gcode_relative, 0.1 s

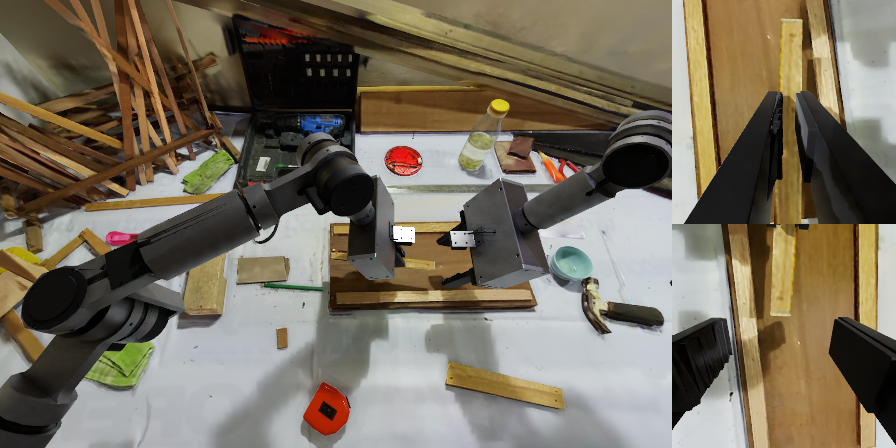R 456 -186 104, 4 30 -95, 100 -5 2, 72. L 467 -90 93, -4 -45 -89, -100 9 0, 9. Camera 243 21 611, 50 1 -87, 1 -100 0

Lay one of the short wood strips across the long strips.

T1 G91 G1 X2.1 Y12.1 Z3.7 A1.3 B0.5 C-1.3 S71.9
T2 G91 G1 X0.0 Y0.0 Z0.0 A0.0 B0.0 C0.0 S4.8
